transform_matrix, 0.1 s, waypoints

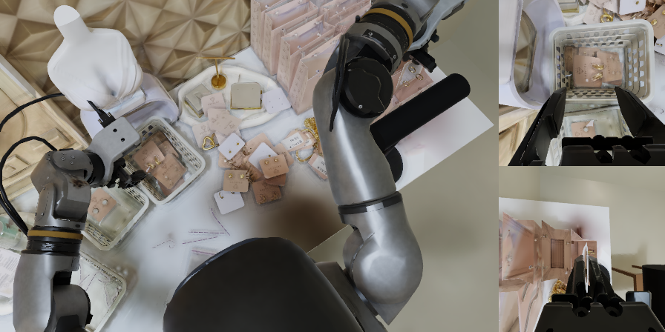R 226 -436 206, -17 -49 -85, -98 1 19, 5. L 372 54 95, 19 -48 -85, -98 -19 -11, 59. Camera 49 6 743, 29 -18 -94, -54 -84 0
right matrix: 0.084 -0.982 -0.168 0.226 -0.870 0.010 -0.494 -0.436 0.487 0.187 -0.853 0.206; gripper: 0.005
left matrix: 0.107 -0.976 0.191 0.372 -0.855 -0.189 -0.483 0.054 0.508 -0.112 -0.854 0.095; gripper: 0.059

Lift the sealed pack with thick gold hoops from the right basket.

right matrix: 0.090 -0.983 -0.160 0.228 -0.876 -0.002 -0.482 -0.439 0.473 0.184 -0.861 0.199; gripper: 0.000
left matrix: 0.112 -0.975 0.194 0.374 -0.856 -0.194 -0.479 0.052 0.504 -0.112 -0.856 0.086; gripper: 0.060
